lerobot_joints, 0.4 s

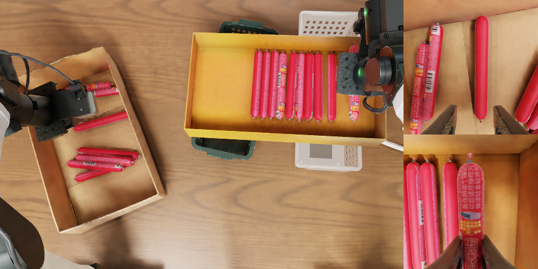R joints 7 105 89 -57 1 8, 406 -216 172, 31 0 -95, -5 -100 -1, 16. L joints 22 108 79 -56 21 98, 357 334 103, 20 -30 -93, -96 -27 -12, 30. Camera 144 -3 875, 21 9 -97, 2 -100 -9
{"right_j1.pos": 7.2, "right_j2.pos": 104.5, "right_j3.pos": 89.0, "right_j4.pos": -57.2, "right_j5.pos": 1.2, "right_j6.pos": 8.2, "right_grip.pos": 17, "left_j1.pos": 21.8, "left_j2.pos": 107.7, "left_j3.pos": 78.8, "left_j4.pos": -56.4, "left_j5.pos": 21.3, "left_j6.pos": 97.5, "left_grip.pos": 32}

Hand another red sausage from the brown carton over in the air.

{"right_j1.pos": 7.4, "right_j2.pos": 110.8, "right_j3.pos": 89.7, "right_j4.pos": -55.6, "right_j5.pos": 1.3, "right_j6.pos": 9.2, "right_grip.pos": 10, "left_j1.pos": 22.0, "left_j2.pos": 117.5, "left_j3.pos": 79.4, "left_j4.pos": -53.1, "left_j5.pos": 21.0, "left_j6.pos": 97.6, "left_grip.pos": 32}
